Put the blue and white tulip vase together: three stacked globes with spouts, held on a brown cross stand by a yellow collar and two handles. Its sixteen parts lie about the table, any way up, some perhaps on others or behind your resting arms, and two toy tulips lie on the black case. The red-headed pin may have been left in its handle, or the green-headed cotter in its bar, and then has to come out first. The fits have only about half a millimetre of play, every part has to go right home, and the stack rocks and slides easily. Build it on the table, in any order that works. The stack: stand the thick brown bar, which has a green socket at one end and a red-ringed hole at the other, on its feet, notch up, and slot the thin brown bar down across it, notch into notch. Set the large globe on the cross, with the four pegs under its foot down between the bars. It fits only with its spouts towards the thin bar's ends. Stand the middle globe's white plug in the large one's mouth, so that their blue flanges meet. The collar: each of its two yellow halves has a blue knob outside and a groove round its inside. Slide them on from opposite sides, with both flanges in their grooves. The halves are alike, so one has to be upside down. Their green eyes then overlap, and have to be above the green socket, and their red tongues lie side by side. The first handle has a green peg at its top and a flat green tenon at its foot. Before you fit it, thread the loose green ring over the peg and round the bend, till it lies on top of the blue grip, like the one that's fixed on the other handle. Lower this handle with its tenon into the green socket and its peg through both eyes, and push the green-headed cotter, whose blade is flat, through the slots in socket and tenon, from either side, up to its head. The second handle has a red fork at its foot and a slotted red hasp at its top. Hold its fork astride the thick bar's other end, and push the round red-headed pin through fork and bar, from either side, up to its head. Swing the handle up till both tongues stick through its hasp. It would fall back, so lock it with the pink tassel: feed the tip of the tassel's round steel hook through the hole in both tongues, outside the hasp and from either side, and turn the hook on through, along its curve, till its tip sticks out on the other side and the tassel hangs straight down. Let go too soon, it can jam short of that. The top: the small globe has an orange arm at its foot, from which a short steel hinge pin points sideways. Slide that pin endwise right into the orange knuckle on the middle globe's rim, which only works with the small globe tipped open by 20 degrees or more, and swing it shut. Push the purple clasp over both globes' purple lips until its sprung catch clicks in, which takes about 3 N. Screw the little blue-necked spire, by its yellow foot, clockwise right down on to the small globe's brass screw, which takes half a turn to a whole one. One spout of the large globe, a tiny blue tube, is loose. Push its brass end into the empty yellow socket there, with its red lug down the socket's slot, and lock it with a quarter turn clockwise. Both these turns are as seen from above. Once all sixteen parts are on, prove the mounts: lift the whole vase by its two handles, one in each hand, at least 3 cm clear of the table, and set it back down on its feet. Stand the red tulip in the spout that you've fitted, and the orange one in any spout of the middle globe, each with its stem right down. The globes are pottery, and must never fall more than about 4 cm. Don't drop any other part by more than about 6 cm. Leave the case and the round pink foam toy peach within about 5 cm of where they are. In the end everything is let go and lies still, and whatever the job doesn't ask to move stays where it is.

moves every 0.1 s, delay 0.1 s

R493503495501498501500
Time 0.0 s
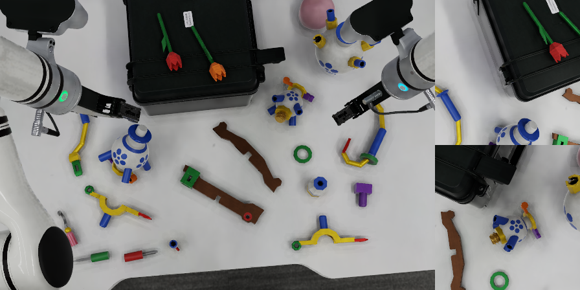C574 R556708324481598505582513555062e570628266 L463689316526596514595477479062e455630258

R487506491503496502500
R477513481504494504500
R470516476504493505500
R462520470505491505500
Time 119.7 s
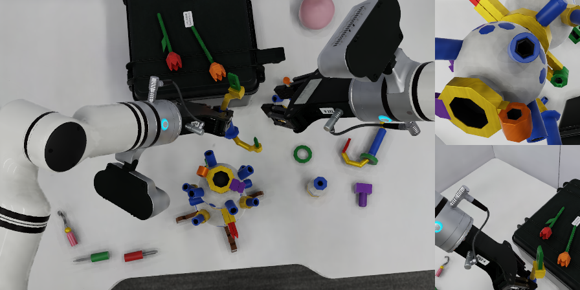C574 R519667312441577524556517581028e592632256 L504693317554577533420536547014e441644242

R479508514
R479510512
R481511511
R484512508
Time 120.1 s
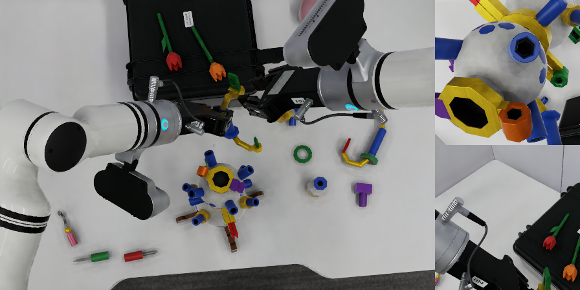C574 R511671317441577524556517581028e587632259 L504693317554577533420536547014e441644242

R487511506
R491510504
R493508503
R496504502
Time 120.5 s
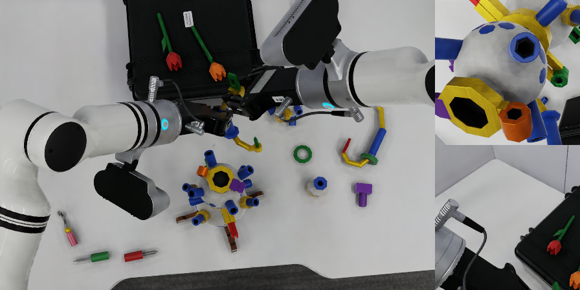C574 R507675319441577524555517581028e583633259 L504693317554577533420536547014e441644242

R499501501
R500500501500500500472
R501500501500500500472
R501500501500500500484
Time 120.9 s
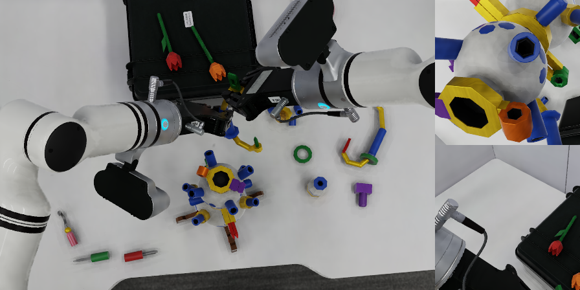C574 R506676319441577523555517581017e582633259 L504693317554577533420536547014e441644242

R500500500500500500488
R500500500500500500488
R500500500500500500488
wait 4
L500500500500500500514
L500500501500500500511
L500500501500500500509
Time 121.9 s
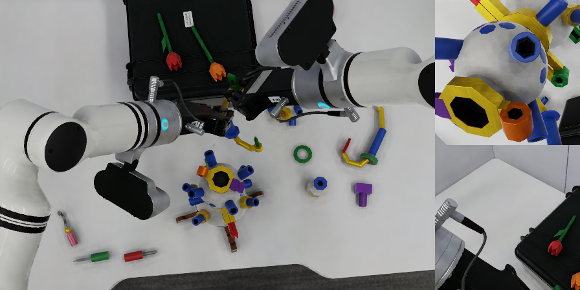C574 R506676319441577524555517581013e582633259 L504693317554577533420536547019e441644242

Le494498502
L497497498e489497502
L494493496
L492490495
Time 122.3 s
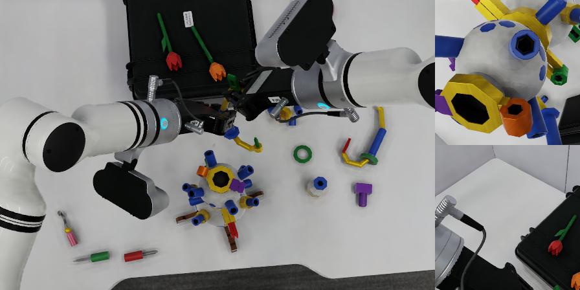C574 R506676319441577524555517581013e582633259 L504692317554577534420536547024e438643242

L490489493
L489487493e483495500
L488487493e482494501
L491492496503505501500
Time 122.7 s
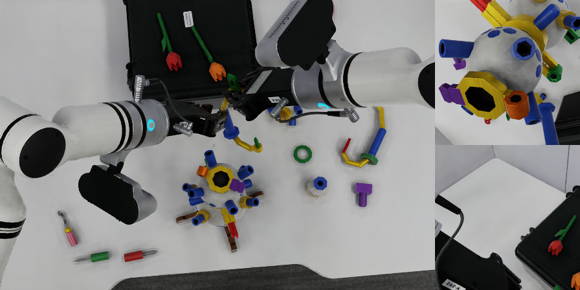C574 R506676319441577524555517581013e582633259 L500687315555577534420536547024e434642242

L494497499505509501500
L495497501508513501500
L494496503511516501500
L493495504514519500500
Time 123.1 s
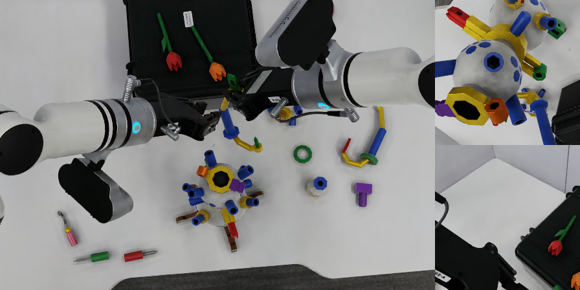C574 R506676319441577524555517581013e582633259 L498684315558575532428528564024e429640242

L493494504515521500500
L492494504516521500500
L493492504517521500500
L494493504516518499506
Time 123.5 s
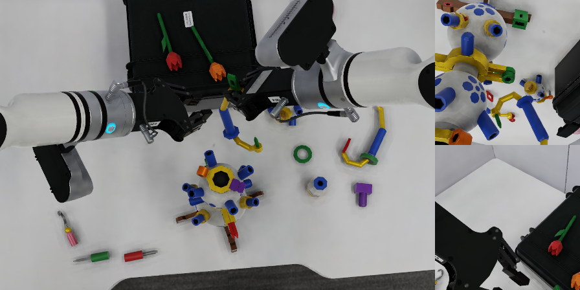C574 R506676319441577524555517581013e582633259 L495682316567568530453507588024e425637242

L495494504515516499506
L496495503512513499500
L497495502510511499500
L498496501508508499500
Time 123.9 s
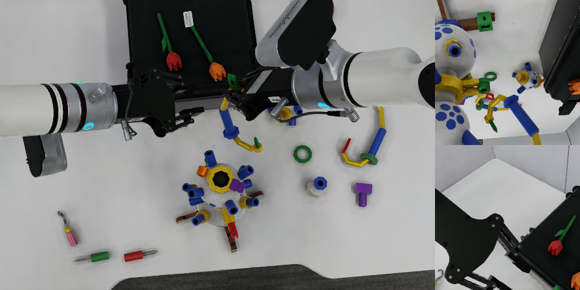C574 R506676319441577524555517581013e582633259 L493680318573563528475487596029e423635243

L498497500506506499500
R501500499503500503490 L499499499502503500500
R501499498507500505490
R502500496510501509490
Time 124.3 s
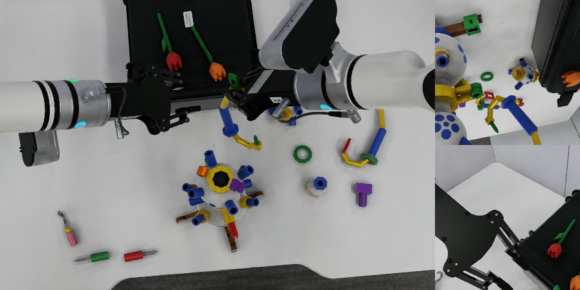C574 R506675319439575526555516582013e584635256 L493679318575560527481480596029e422635244

R501500494513500511490
R503501492515501513490
R502500491516502514490
R503501492514503514490e507518446
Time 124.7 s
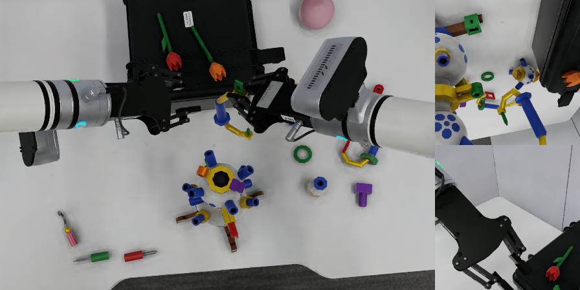C574 R507674317428557540552506585013e588645240 L493679318575561527482480596029e423635244

R503500493513503513490e507511454
R507500497511504510490
R507501497509504509490
R501500495507502508490
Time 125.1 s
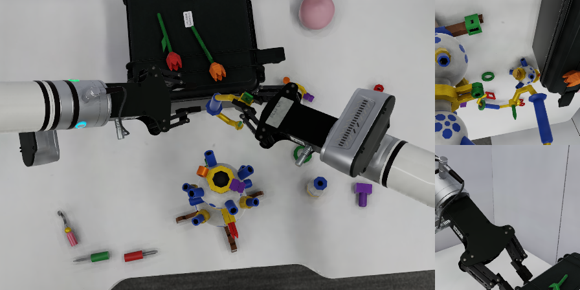C574 R508673315422536551553497585013e590650224 L493679318575561527482480596029e423635244

R501501497504503507490e504500486
R499501498501502504490e507498494
R504501501
R502500502
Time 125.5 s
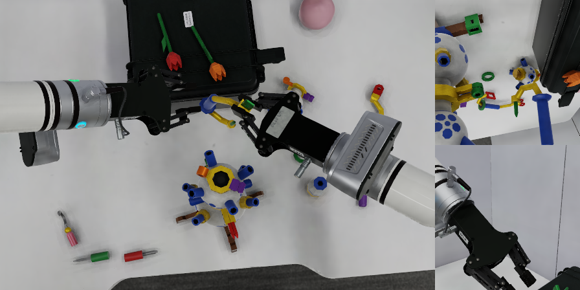C574 R508673314420528554555497583013e590651218 L493679318575561526482480596029e423635244

R500500500
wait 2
L502507502
L504514504
L508520505
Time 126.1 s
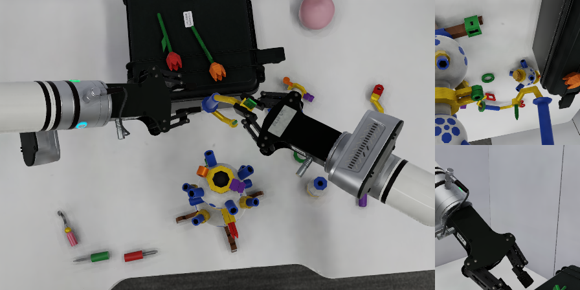C574 R509673314421528554556497583013e590651218 L493681318575561526482480596029e423635244

L510522506
L512522506
L513519506
L513514505
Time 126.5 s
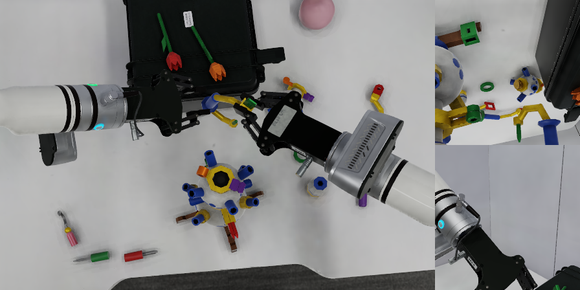C574 R509673314421528554556497583013e590651218 L496689321575561526482480596029e428636246

L513511505
L511508504
L509506503
L505504502
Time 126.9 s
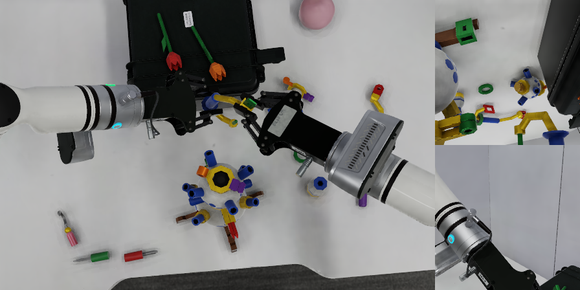C574 R509673314421528554556497583013e590651218 L501694322575561526482481596029e432636248

L503501501
L501500501500501499471
L501500501500501499471
L500499501500500500483
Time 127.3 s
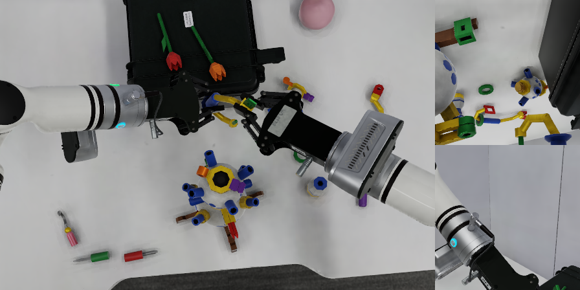C574 R509673314421528554556497583013e590651218 L502695322575561526483480597017e433636249

L500499500500499500487
L500499500500499500487
L501500500500500500487
hold
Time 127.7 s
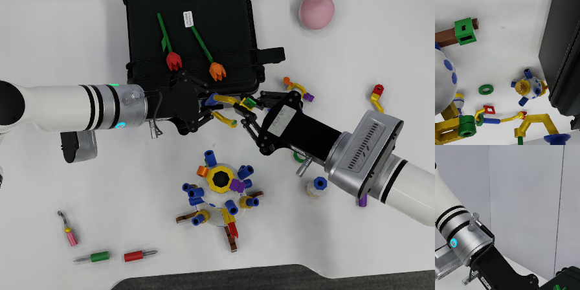C574 R509673314421528554556497583013e590651218 L501694322575561526482481597014e433636249

hold
hold
hold
R500501500500500500517
R500501500500500500517
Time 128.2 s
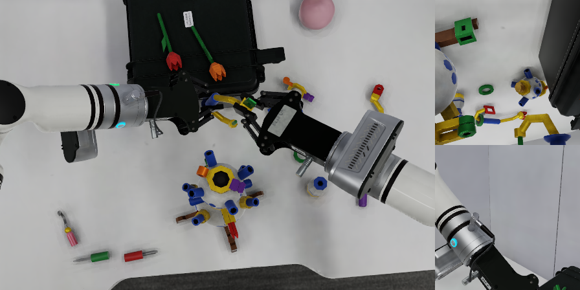C574 R509673314421528554556496583014e590651218 L502694322575561526483481597014e433636249

R500500500500500500514
Re506498502
R503498497e510496499
R509496496
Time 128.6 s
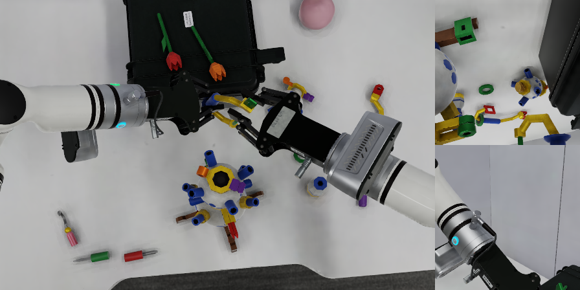C574 R508674314421528554555496583028e591650218 L502694322575561526483481597014e433636249

R513495493
R514495490
R515495490
R516495489
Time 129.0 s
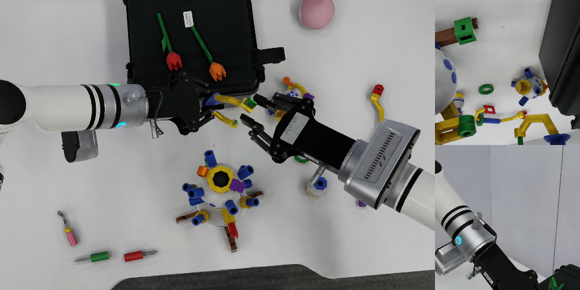C574 R513672311421528554555496583028e595649215 L502694322575561526483481597014e433636249

R514501495496500499500e515492498
R513507502493501497500e517491509
R515513508490501495500
R517516509487502494500
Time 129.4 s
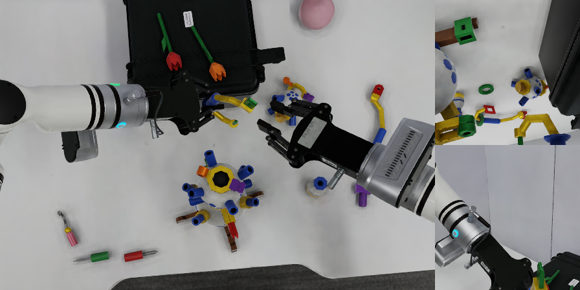C574 R519674310422534552556502583028e600646216 L502694322575561526483481597014e433636249

R521521511484503491500
R523523512482503490500
R523525512481504489500
R523524512481505489500
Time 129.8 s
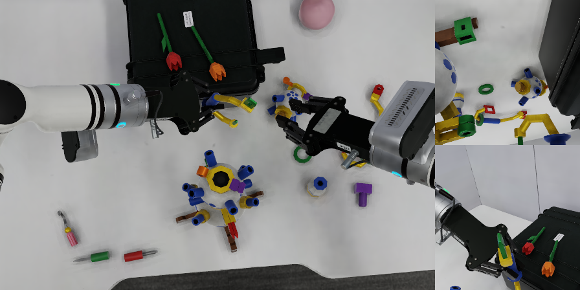C574 R527683314430555545562517576028e606640228 L502694323575561526483481597014e433636249

R520524509482505488500
R519524507481507487500
R516524504482508487500
R514524504483508486500
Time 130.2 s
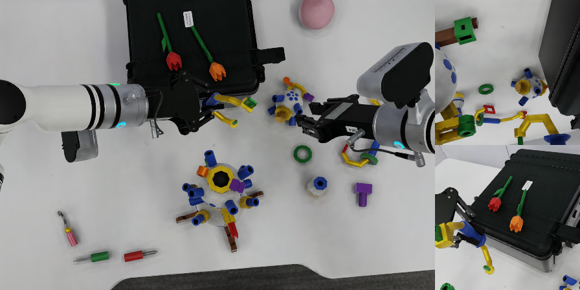C574 R535694317446578533574525562028e606633243 L502694323575561526483481597014e433636249

R512526500485511486515
R510526500488514487515e476501521
R506528495493517488510e477512507
R503530491497519489500
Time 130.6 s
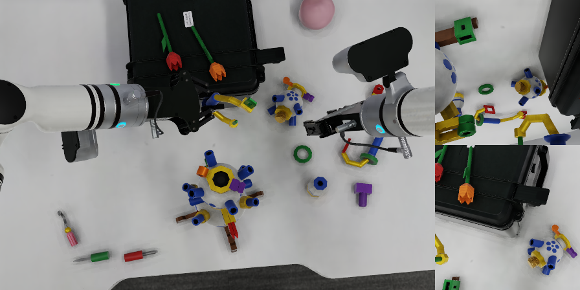C574 R543706317469592525589519541042e598631253 L502694323575561526483481597014e433636249

R496527485500518491500
R494524483502520492500
R489520480503518494500
R486517480503515496500
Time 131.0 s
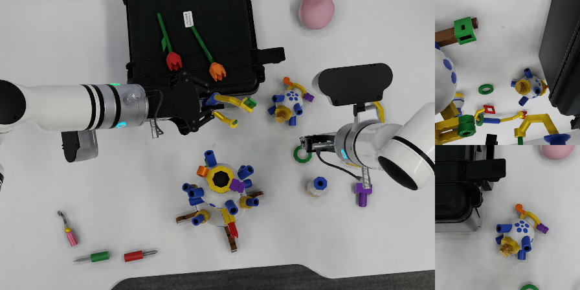C574 R544717312491594532599505511043e590639250 L502694323575561526483481597014e433636249

R487514482503513497500
R488512484502511498500
R489509488502508499500
R492507490502507499500e493502501
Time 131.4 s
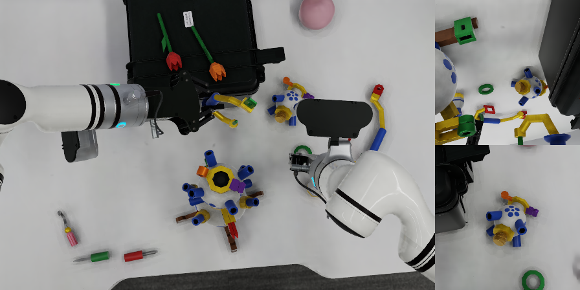C574 R541722306502593537600500493043e582645245 L502694323575561526483481597014e433636249

R496504493501504499500e498498504
hold
R501499502
hold
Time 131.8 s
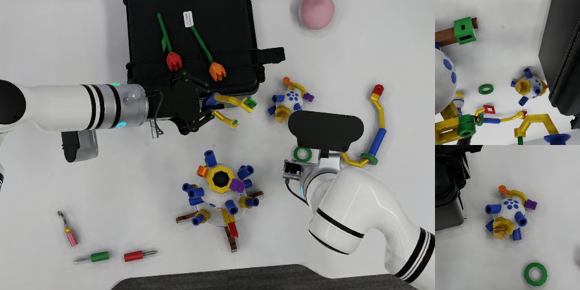C574 R539723304505592538599500488043e580645245 L502694323575561526483481597014e433636249

hold
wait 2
R501507504
R502514509
R501520514
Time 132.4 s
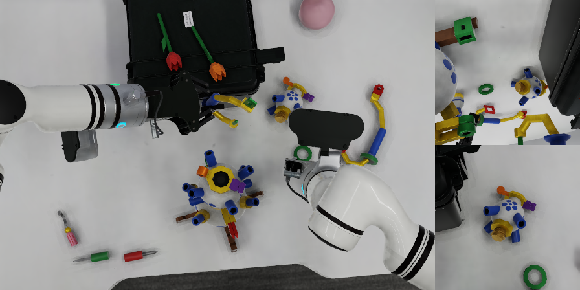C574 R540725305505592538599499488043e580645246 L502694323575561526483481597014e433636249

R500522516e496494512
R499523515e495493513
R501521517
R501519513
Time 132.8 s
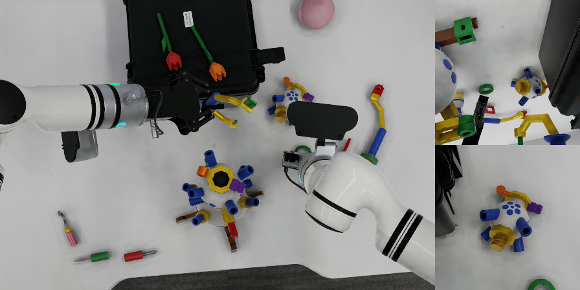C574 R541734311505592538599499488043e577643249 L502694323575561526483481597014e433636249

R498517508
R497513505
R497511504e496495507
R497506502e499495506
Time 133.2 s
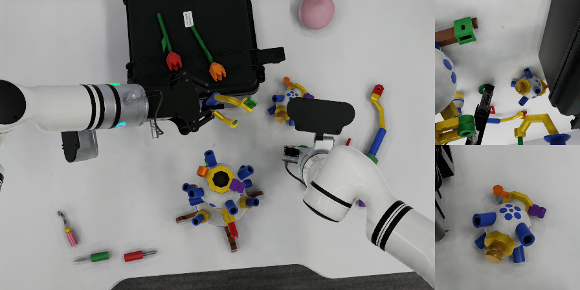C574 R541741314506592538599499488043e574643251 L502694323575561526483481597014e433636249

R499500503
R501499501500500500460
R500500501500500500460
R500500501501499500469
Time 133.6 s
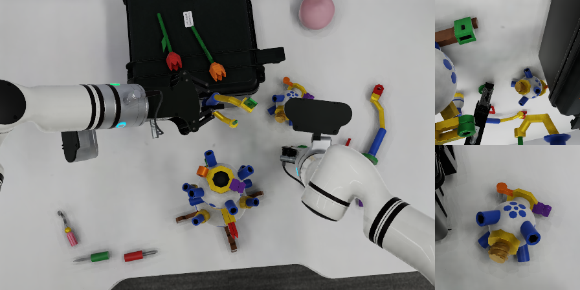C574 R541742315505592538599500488032e573642252 L502694323575561526483481597014e433636249

R500500500501499500469
R500500500500500501469
hold
hold
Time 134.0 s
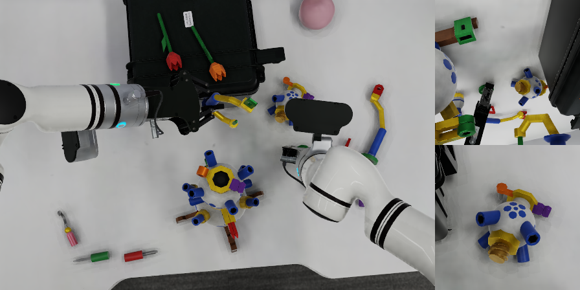C574 R541742315505592538599500488032e573642252 L502694323575561526483481597014e433636249

hold
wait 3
R499490499 L496492497498499499490
R499480499 L493485494496499498490
R494468498498497500490 L486476490493499497490
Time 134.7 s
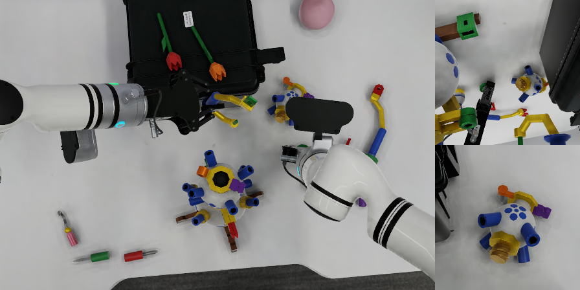C574 R541740315504592538599500488032e574642252 L502693322576560526482482597014e433636249

R491462496497495501490 L483470487490499496490
R483454496496493503490 L478463485489499496490
R480452494494492503490 L476459482487499497490
R477450493494490503490 L474458480486499497490
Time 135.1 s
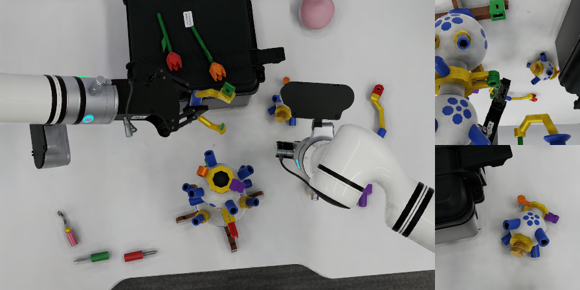C574 R535723312498595532600503496032e580637256 L495678316579558518479499598014e425632248

R475450492495489503490 L473460479485499496490
R475450492495490504490 L472462479485499496490
R475450492495489504490 L472462479484499497490
R475451491495489504490 L472464478483499498490
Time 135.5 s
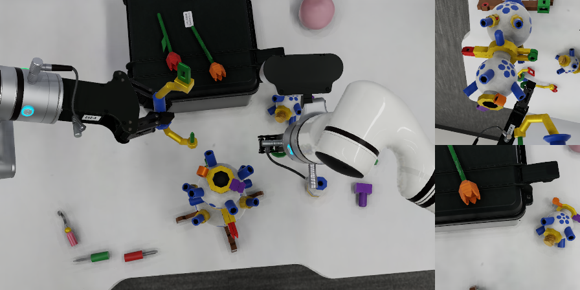C574 R524703308489597523599509510032e580629264 L485662306583556507477523595014e417625249

R473452491495489504490 L472465478483499498490e489481505
R472454491495488505490 L471468477483499498490e490481504
R472455490495488505490 L471471477483499498490
R473456490495489505490 L472476479483499499490
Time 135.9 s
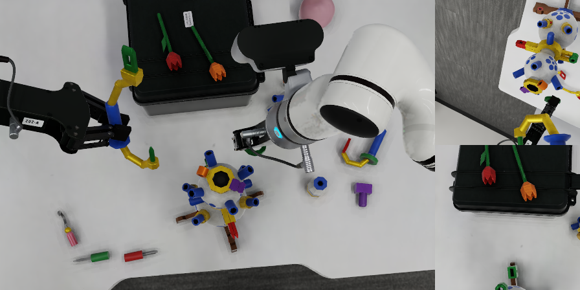C574 R513684303478597512595518525032e576619270 L474649297585552495477547585014e412617251

R471455489495488506490 L475480480485499499490
R471455489495488507490 L479485483487500500490
R471456489496489507490e479478508 L481489485489500500490
R471457489496489507490e477478506 L486491489492500500490
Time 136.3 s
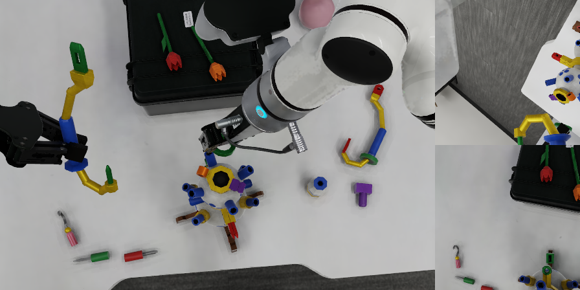C574 R501665298468595501587530538032e569609275 L464641289587548485477564573014e409610252

R470459487495488506490 L489493491493500501490
R468460486495488507490 L494496495496500501490e496489501
R467459487496488509490 L498499498e496492499
R468461487497488509490
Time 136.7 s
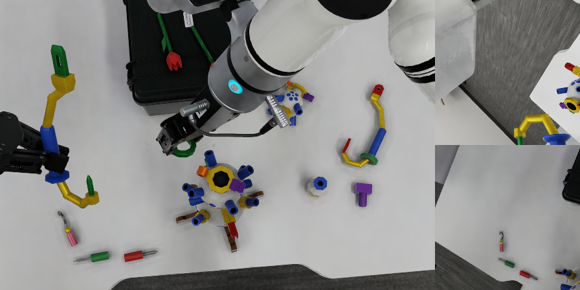C574 R489648293458590488576542550032e560599276 L461639285586547481477570568014e408606253

R468463488497488509490
R470468488497489508490
R471472488497491508490
R474480489498493507490
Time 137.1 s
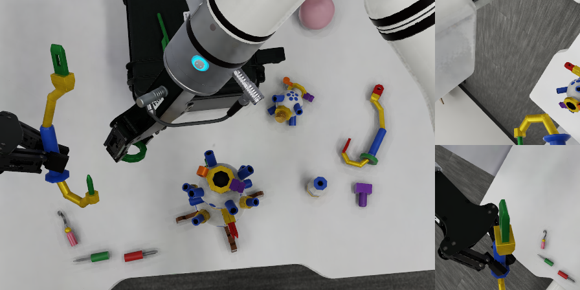C574 R476634288450583476560554559032e552590275 L461639286587547482477570568014e408605252

R476487490498494506490
R481500491498497503490 Le497493499
R486509492 Le496492499
R493509494
